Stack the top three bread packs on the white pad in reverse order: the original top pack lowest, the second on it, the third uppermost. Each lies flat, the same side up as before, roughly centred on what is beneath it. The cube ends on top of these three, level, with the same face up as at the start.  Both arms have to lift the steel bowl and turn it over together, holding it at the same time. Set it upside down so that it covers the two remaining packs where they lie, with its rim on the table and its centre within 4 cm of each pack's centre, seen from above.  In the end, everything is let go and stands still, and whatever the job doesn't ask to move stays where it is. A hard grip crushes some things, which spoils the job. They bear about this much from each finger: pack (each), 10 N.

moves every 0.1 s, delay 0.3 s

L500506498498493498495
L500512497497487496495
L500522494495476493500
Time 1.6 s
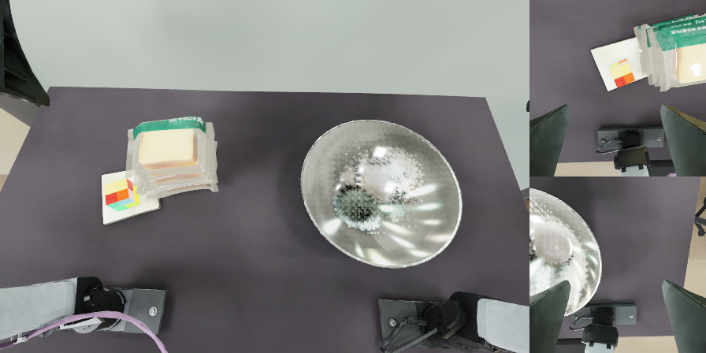C567 R593566303505590543600498492087 L418565310503591542600500494087

L500527492494467492500
L501529489494460491500
L501529488495456491500
L501530488495453491500
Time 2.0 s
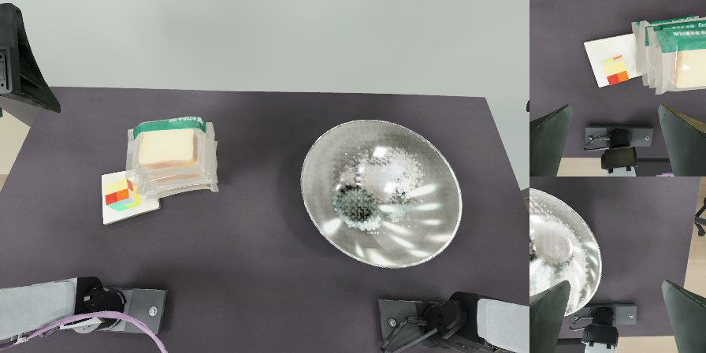C567 R593566303505590543600498492087 L418571309502593536600495508083

L501531489495452491500
L500532490495451491500
L500532490495451491500
L499532490495451492500
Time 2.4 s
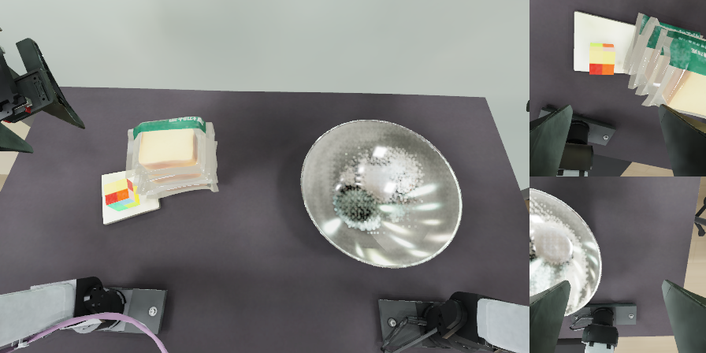C567 R593566303505590543600498492087 L418583306498597526587489548083

L500532491495451492500
L500533491495451493500
L500533491495451493500
L499532493495452494500
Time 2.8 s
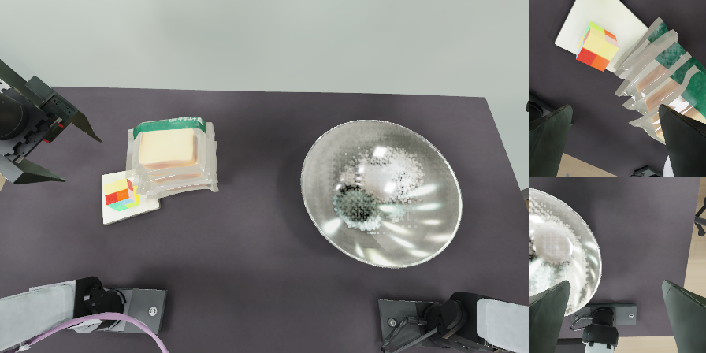C567 R593566303505590543600498492087 L419596302497599514555490583083

L499531495495453494500
L499526497496458495500
L500523499497463495500
L500517501498471496500
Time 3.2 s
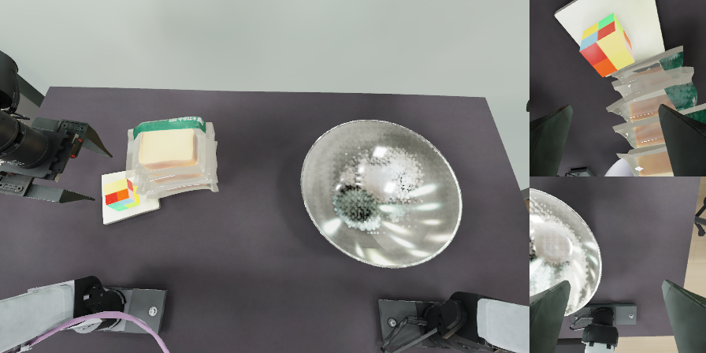C567 R593566303505590543600498492087 L419609298499600504512496599083

L500513501499477496500
L500507502500485497500
L500504501500491498500
L500502501500495498500
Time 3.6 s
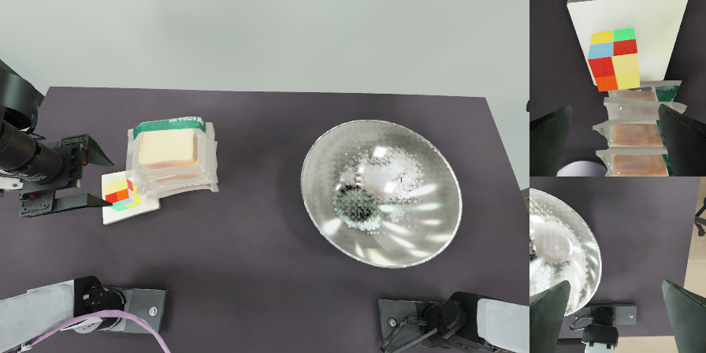C567 R593566303505590543600498492087 L418616296502600500478501597083

L500502501500497499500
hold
hold
hold
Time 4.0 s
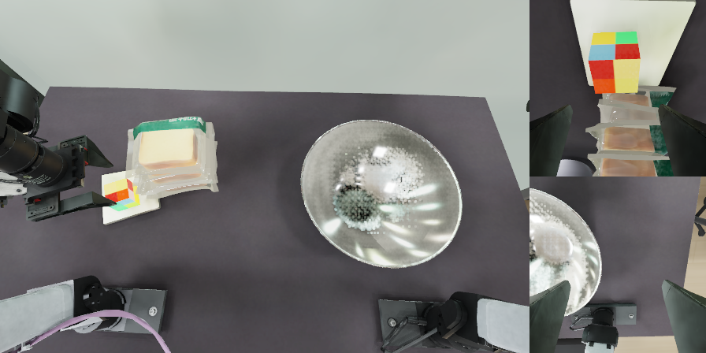C567 R593566303505590543600498492087 L418617296503600499469501595083

hold
L499512500
L499523500
L500532498
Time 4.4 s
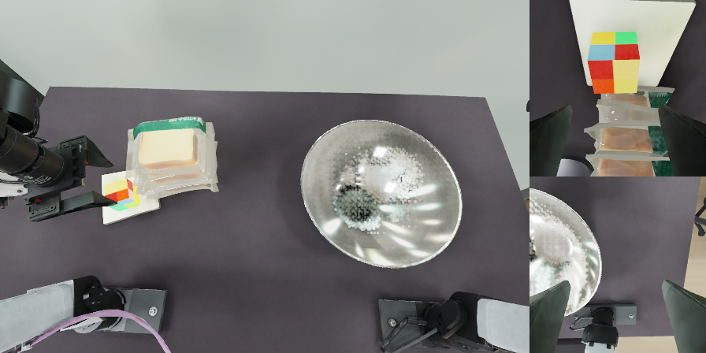C567 R593566303505590543600498492087 L418618296503600500468501595083

L500534497
L500527497
L500520497
L500510498
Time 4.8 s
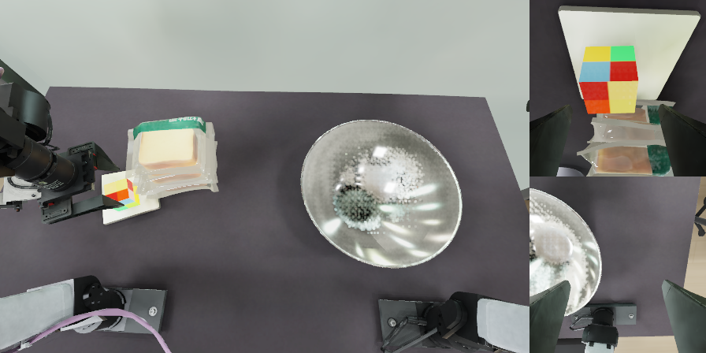C567 R593566303505590543600498492087 L418626297503600501467500595083

L500504499
hold
hold
hold
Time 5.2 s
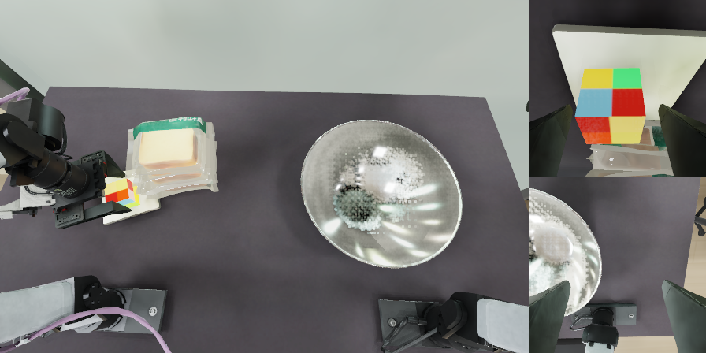C567 R593566303505590543600498492087 L418632297503600499467502594083

L500500500500500500460
L500500500500500500460
L500500500500500500460
L500500500500500500460
L500500500500500500460
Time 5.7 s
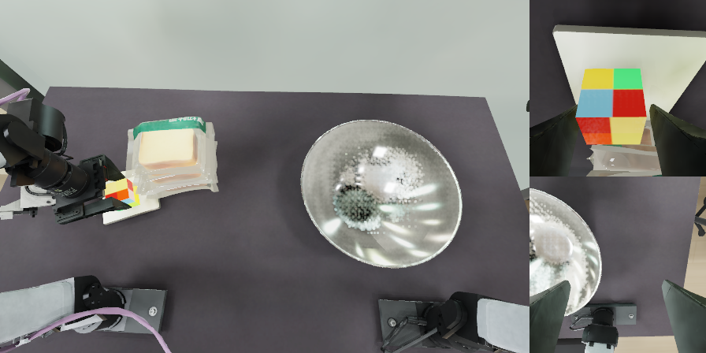C567 R593566303505590543600498492087 L418632297503600499467502594057

L500500500500500500460
L500485502
L500471504
L496465532500499500490
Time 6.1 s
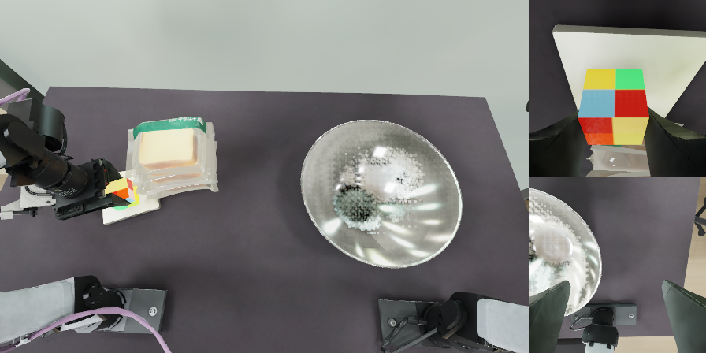C567 R593566303505590543600498492087 L418632297503600499467502594048

L493465563503498501490
L495479583503498501490
L500491585502498501490
L506497587503498501490
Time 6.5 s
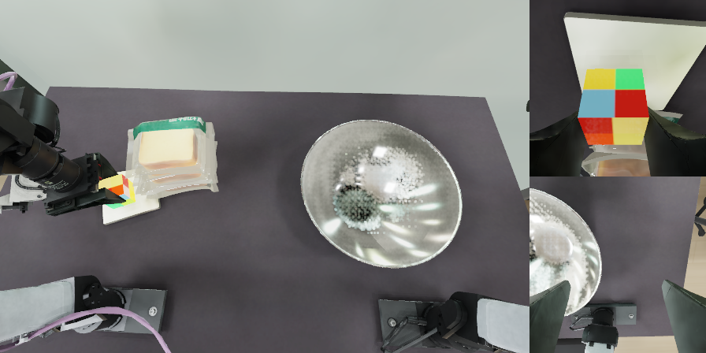C567 R593566303505590543600498492087 L417626300504600495466506594048

L510498588505497501490
L513502579505497500490
L515506569504496500490
L514511549502497500490
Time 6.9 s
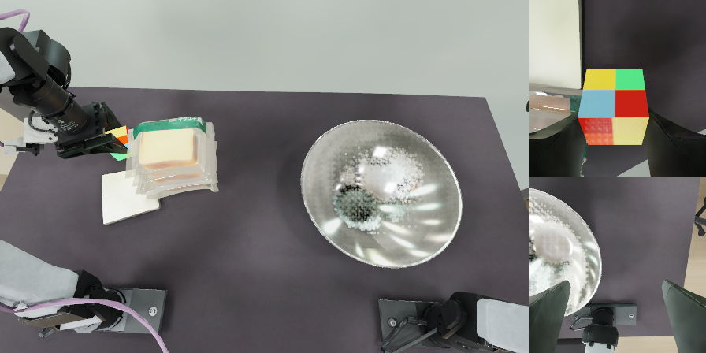C567 R593566303505590543600498492087 L416625328504600497465504594048

L512514536501497500490
L509513521
L506512513
L506504508
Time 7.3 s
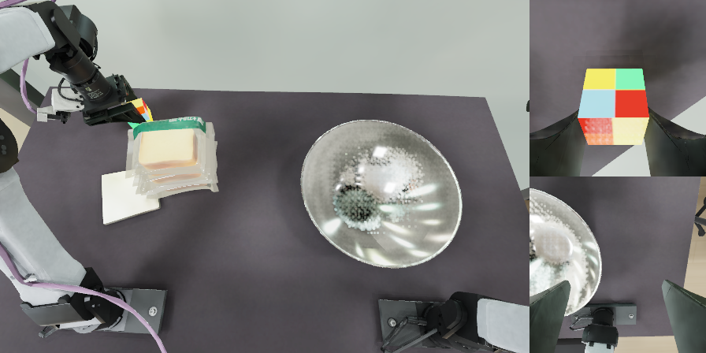C567 R593566303505590543600498492087 L419630349504600499462502593048

L506500507
L506499504
L506499504
L506499504
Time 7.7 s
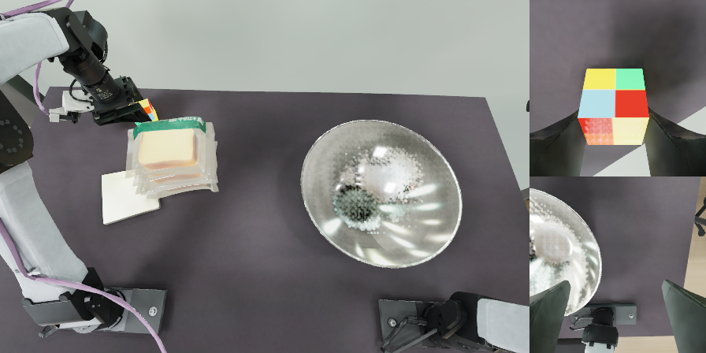C567 R593566303505590543600498492087 L419635351504600499460503592048

L506499504
L505499504
L503498504
L502498503
L501498503
L500498502
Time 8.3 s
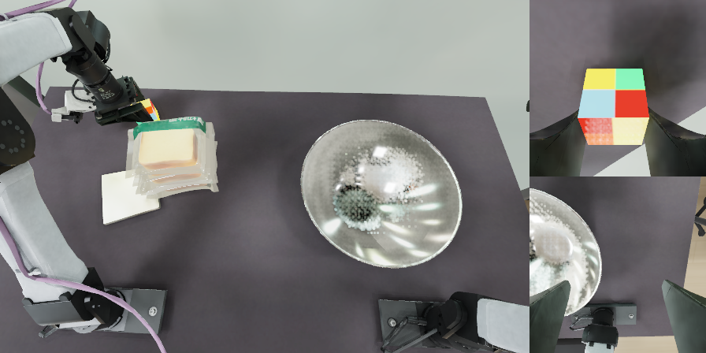C567 R593566303505590543600498492087 L420635351504600499461503592048

L499499502
L499499501
hold
hold
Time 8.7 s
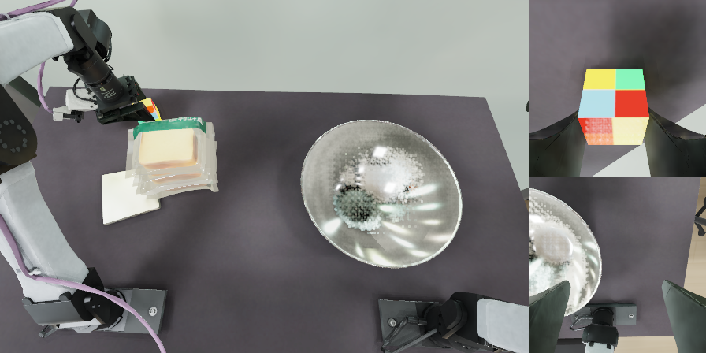C567 R593566303505590543600498492087 L421635352504600499461502592048

hold
L499499500500500500529
L500499500500500500529
L500500500500500500525
L500501498
hold
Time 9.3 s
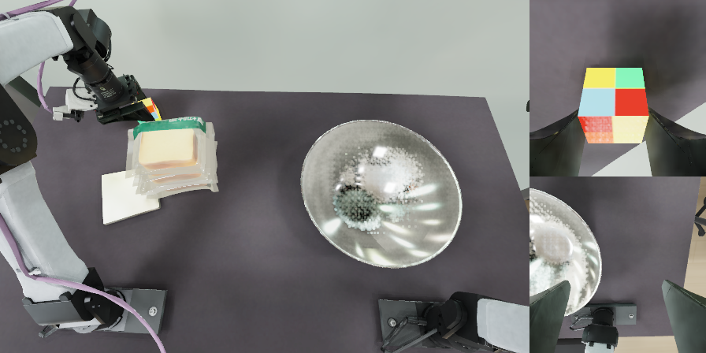C567 R593566303505590543600498492087 L421634352504600500461502592063

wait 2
L499488498
L499475498
L499460497501501499500
L498450497504502499500
L495455476504506497488
